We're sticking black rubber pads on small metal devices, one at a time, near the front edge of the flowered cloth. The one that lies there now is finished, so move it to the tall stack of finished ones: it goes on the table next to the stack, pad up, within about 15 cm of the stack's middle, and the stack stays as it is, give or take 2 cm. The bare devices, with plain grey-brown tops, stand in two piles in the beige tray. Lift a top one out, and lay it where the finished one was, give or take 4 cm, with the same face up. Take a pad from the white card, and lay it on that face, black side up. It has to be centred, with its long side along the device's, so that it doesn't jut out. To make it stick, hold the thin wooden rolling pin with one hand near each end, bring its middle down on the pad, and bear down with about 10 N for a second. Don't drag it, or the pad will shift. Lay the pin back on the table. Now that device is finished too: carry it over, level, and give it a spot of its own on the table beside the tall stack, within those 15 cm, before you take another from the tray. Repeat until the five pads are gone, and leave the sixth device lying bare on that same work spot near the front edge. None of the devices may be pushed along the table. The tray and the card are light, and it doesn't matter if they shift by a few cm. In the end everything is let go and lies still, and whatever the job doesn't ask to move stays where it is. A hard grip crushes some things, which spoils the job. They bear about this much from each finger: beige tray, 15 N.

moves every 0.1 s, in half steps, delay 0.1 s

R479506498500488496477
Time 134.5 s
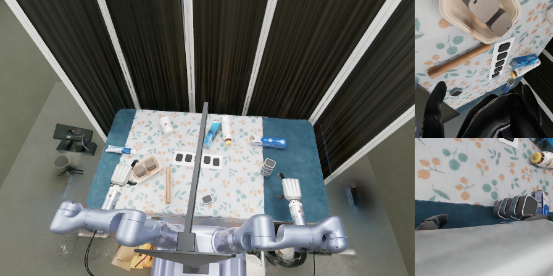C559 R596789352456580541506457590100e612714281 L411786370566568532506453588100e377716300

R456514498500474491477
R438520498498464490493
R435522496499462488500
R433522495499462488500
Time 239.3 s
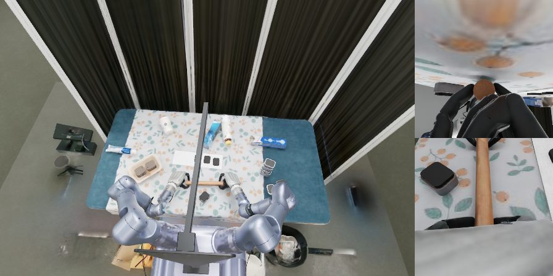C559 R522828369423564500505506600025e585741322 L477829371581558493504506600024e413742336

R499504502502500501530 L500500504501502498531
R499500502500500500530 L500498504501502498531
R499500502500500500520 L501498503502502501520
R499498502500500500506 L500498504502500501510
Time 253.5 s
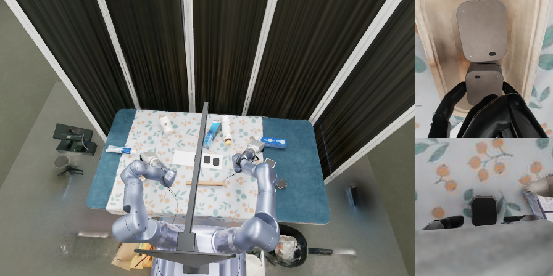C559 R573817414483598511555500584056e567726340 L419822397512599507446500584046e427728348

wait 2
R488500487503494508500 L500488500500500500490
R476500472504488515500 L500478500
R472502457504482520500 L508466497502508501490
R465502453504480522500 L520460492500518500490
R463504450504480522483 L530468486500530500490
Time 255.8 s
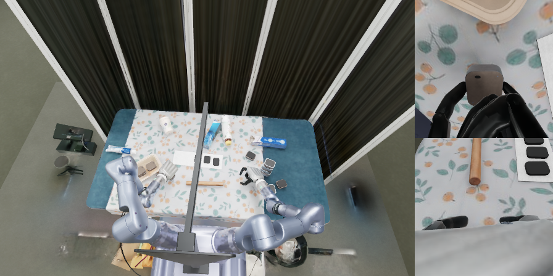C559 R554820374423564499503505600045e606732297 L451815377512599492553500585046e419717349

R497502496 L539500479502540501490
R497502496 L539500479502540501490
R497502496 L538500477500540500490
L540500478500540500490
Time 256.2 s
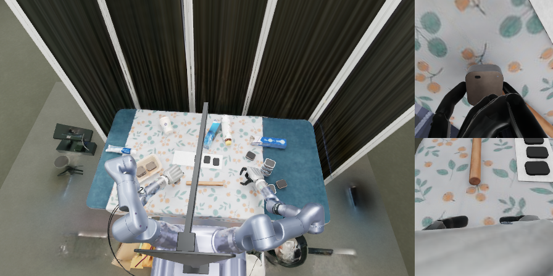C559 R553820374423564499503505600045e606732297 L459816373509599489575500566046e419715349

L539502479502540501490
L539500479502540501490
L540502478500540500490
L541502476500540500490
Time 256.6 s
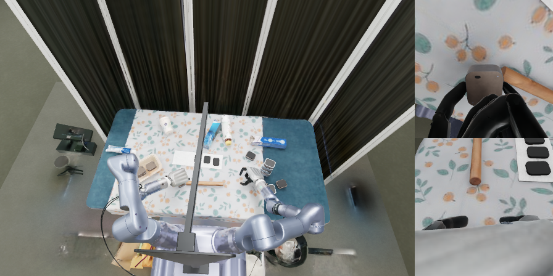C559 R553820374423564499502505600044e606732297 L467816368506599487590500543046e422713350

L540502478502540501490
L541500476502540501490
L540500478500540500490
L541502476501540498490
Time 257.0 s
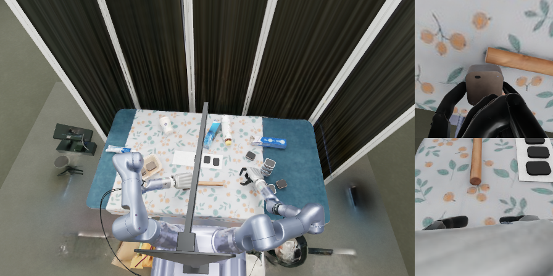C559 R553820373423564499502505600044e606732297 L475816363502599486599500517046e428712352

L540502478503542499490
L541502476500540500490
L542500479502540501490
L543500477503540499490
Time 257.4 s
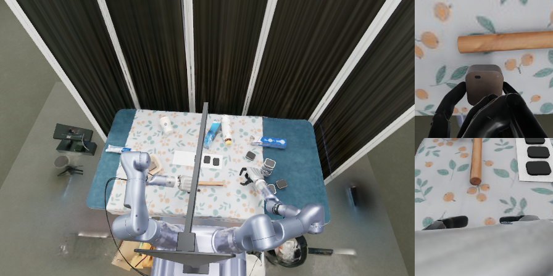C559 R553820373423564499502505600044e606732297 L483817359498599485599500489046e435713353

L543500477501542498490
L541504476500542500490
L541506476503540499490
L542512474501540498490
